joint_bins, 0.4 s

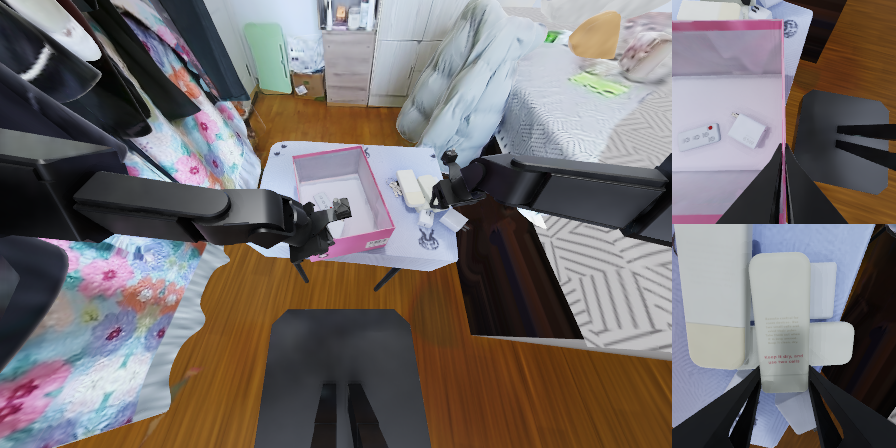R joints -63 55 91 -105 -84 -39 53, 536 -279 33, 23 5 -97, 20 -98 0, 49. L joints 69 -42 -105 128 62 13 -43, 387 37 95, 12 -55 -82, -98 -20 -1, 2. Torso joints 120. Base. Camera 220 24 472, 49 0 -87, 0 -100 0

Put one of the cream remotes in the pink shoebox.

119 127 128 120 128 113 142 15 128 128 128 128 128 128 128 0 128 128 128 128
